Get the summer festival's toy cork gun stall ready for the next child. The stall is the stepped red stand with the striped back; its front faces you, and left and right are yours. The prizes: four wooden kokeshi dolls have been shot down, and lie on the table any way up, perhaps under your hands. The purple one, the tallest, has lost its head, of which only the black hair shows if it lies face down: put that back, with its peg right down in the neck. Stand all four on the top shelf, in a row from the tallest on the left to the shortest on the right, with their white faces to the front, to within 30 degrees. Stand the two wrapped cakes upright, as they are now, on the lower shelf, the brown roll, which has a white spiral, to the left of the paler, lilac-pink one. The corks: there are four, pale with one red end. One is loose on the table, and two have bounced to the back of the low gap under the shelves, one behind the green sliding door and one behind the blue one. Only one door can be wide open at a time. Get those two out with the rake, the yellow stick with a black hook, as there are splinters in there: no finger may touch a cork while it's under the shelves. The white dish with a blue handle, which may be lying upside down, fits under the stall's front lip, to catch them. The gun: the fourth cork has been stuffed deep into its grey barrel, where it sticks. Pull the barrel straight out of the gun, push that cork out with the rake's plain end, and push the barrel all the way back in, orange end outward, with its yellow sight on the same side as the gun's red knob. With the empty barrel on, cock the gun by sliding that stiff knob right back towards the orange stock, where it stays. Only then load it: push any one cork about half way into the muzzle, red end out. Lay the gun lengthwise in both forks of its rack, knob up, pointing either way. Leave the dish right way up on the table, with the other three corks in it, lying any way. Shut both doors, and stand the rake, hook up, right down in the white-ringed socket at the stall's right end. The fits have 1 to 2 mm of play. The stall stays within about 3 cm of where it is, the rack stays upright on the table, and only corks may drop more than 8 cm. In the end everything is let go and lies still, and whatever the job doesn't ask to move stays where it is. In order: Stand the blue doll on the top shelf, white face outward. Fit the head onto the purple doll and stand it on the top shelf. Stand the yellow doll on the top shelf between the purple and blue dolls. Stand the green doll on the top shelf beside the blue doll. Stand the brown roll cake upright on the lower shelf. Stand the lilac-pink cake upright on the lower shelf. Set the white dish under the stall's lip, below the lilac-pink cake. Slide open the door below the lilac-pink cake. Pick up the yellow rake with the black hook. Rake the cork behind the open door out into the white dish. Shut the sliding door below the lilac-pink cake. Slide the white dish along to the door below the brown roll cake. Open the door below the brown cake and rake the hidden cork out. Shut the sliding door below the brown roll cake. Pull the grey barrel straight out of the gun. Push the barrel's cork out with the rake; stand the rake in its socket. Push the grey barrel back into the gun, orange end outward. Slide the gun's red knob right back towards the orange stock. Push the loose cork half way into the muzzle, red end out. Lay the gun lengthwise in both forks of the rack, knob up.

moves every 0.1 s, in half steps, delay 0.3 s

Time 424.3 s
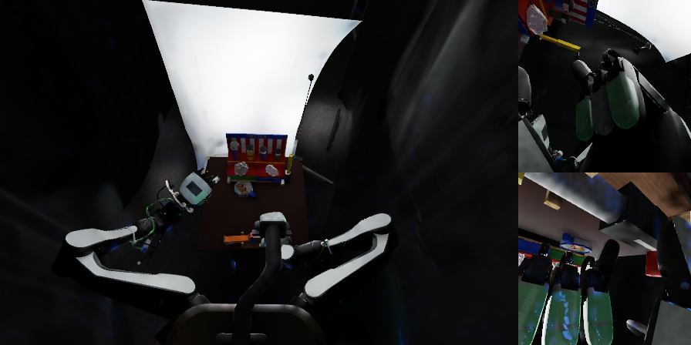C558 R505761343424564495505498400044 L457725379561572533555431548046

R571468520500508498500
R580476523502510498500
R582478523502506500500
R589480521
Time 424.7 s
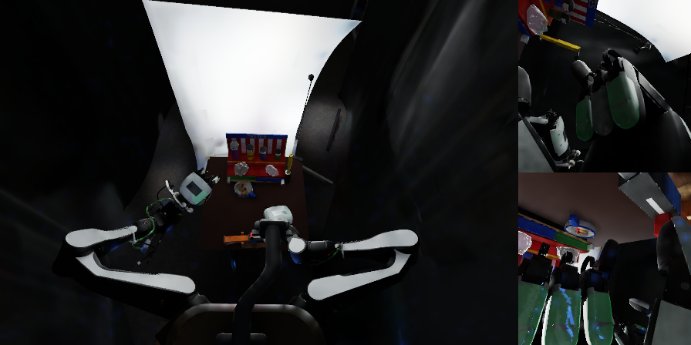C558 R510750344423564494507498400044 L457725379561572533555431548046

R567486518500508498500
R567484522500510498500
R571482520
R573480520
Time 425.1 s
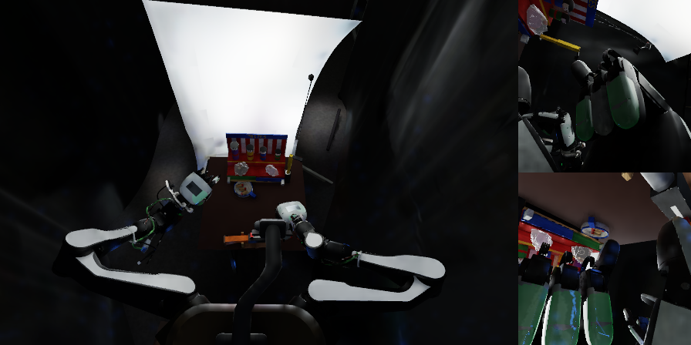C558 R523746346423564494507499400044 L457725379561572533555431548046

R563484518502506502500
R553486515502506502500
R547490511
R541490510
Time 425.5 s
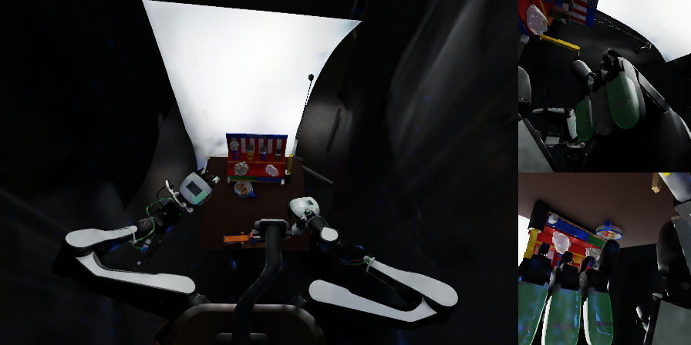C558 R532744349424565493507498400044 L457725379561572533555431548046

R535490510
R529492508
R522492507
R518494505
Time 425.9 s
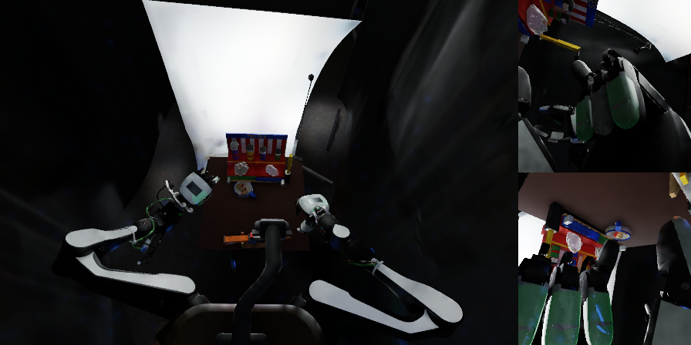C558 R541742351424565495506499400044 L457725379561572533555431548046

R516494505
R518494505
R518494505
R512496503
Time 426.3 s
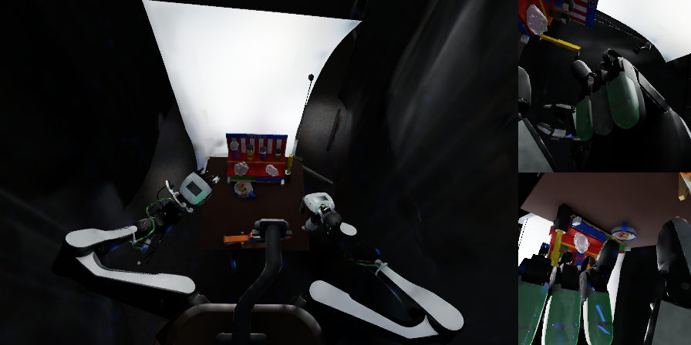C558 R545740352424565496505499400044 L457725379561572533555431548046

R506498502
hold
hold
hold
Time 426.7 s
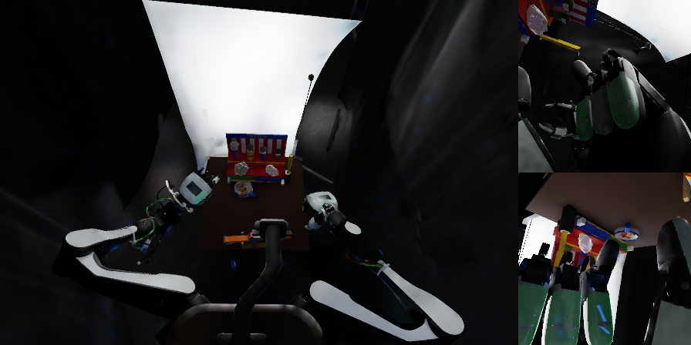C558 R547740353424565496505499400044 L457725379561572533555431548046

hold
hold
hold
hold
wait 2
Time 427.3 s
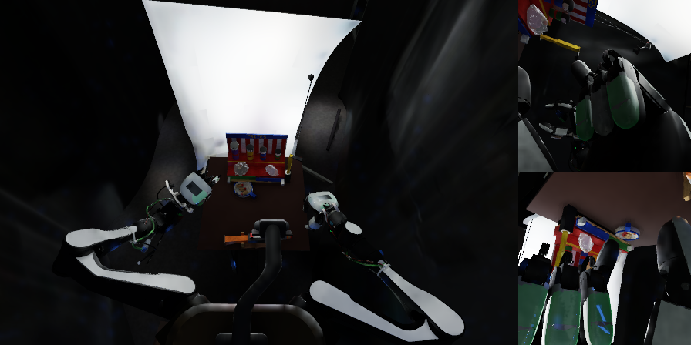C558 R547740353424564496504499400044 L457725379561572533555431548046

hold
hold
hold
hold
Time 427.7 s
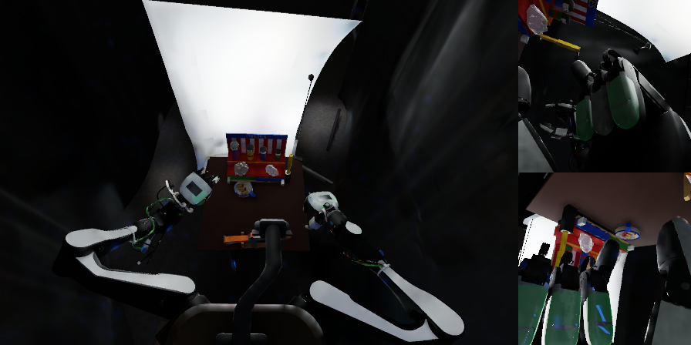C558 R547740353424564496504499400044 L457725379561572533555431548046

done
